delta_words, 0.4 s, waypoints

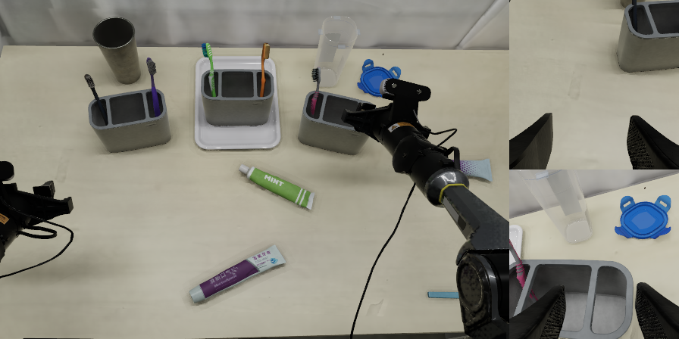R 268 716 466, -4 63 78, 98 19 -10, 50. L -333 683 276, -6 69 72, 100 0 9, 50. Camera 879, 4 90 42, 100 -5 0

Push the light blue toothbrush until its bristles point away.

R right 141 down 23 near 85 tipnear 17 cw 20 tipleft 6 open 1 L down 2 tipnear 1 open 1
